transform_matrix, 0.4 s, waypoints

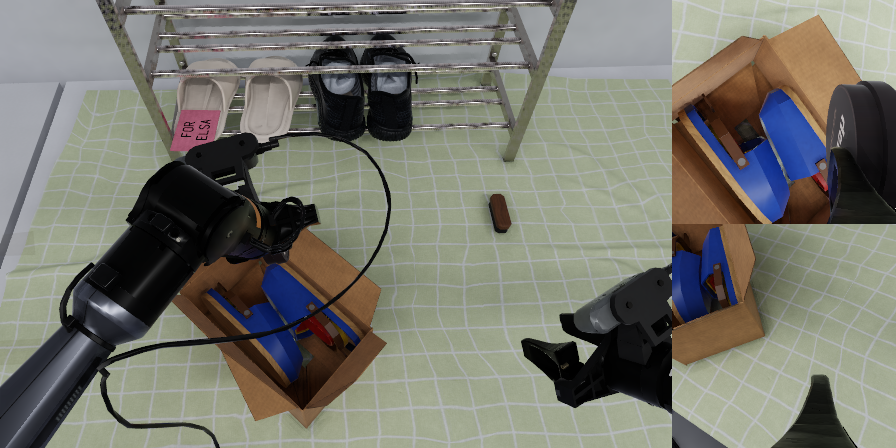R 196 -188 249, 56 45 -70, 50 -85 -15, 55. L 324 122 259, 43 -13 -89, 13 -97 21, 23. Camera 6 50 777, 54 -2 -84, -3 -100 0
right matrix: 0.664 0.497 0.559 0.196 0.260 -0.854 0.451 -0.188 0.701 -0.154 -0.696 0.249; gripper: 0.055
left matrix: 0.894 0.132 0.429 0.324 0.206 -0.969 -0.132 0.122 0.398 0.207 -0.894 0.259; gripper: 0.023

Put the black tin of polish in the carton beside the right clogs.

right matrix: 0.708 0.317 0.631 0.231 0.208 -0.948 0.241 -0.216 0.675 -0.039 -0.737 0.248; gripper: 0.053
left matrix: 0.828 0.258 0.498 0.355 0.261 -0.963 0.065 0.163 0.496 0.076 -0.865 0.247; gripper: 0.000
